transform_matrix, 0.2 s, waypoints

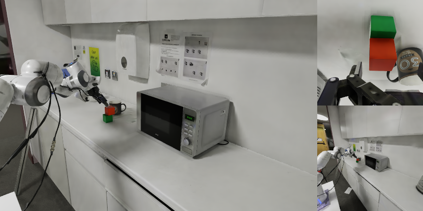R 743 466 122, 56 2 -83, -1 100 1, 87. Camera 89 -783 571, 64 70 -31, 74 -67 2
matrix: -0.827 -0.012 0.563 0.743 -0.003 1.000 0.017 0.466 -0.563 0.013 -0.827 0.122; gripper: 0.087

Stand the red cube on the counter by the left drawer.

matrix: -0.820 0.005 0.573 0.749 0.004 1.000 -0.003 0.466 -0.573 0.000 -0.820 0.121
